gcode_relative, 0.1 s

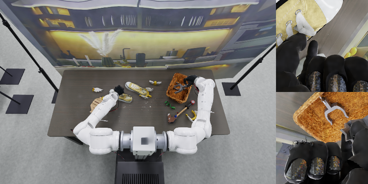R 522 -394 202, -17 45 -88, -98 4 21, 8, tips 15 -149 196, 10 -158 188, 2 -128 109, 15 -127 98, 24 -125 89. L 530 202 48, 15 7 -99, 94 -33 12, 10, tips -6 151 185, -1 160 180, -18 123 105, -6 123 92, 0 126 80. Camera -151 42 1347, 47 -2 -88, 0 -100 2

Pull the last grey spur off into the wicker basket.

T1 G91 G1 X1.3 Y-2.9 Z-14.7 A0.0 B0.0 C0.0 S0.0
T2 G91 G1 X0.0 Y0.0 Z0.0 A0.0 B0.0 C0.0 S10.0
